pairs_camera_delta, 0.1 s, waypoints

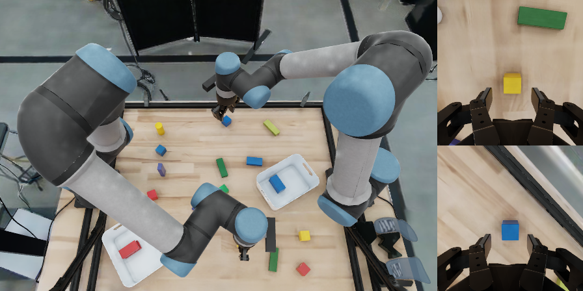R 31 -126 1117, 1 44 90, 72 -63 29, 50. L 78 304 910, 0 43 90, -6 90 -43, 53. Camera 1029, -1 -43 -90

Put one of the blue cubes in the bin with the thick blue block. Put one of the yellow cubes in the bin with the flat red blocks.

R: position x=+0 y=+1 z=+5 rotation rx=+0.1 ry=-0.1 rz=+0.2 grip=+1 | L: position x=+2 y=+3 z=+5 rotation rx=-0.2 ry=+0.0 rz=+0.0 grip=+1
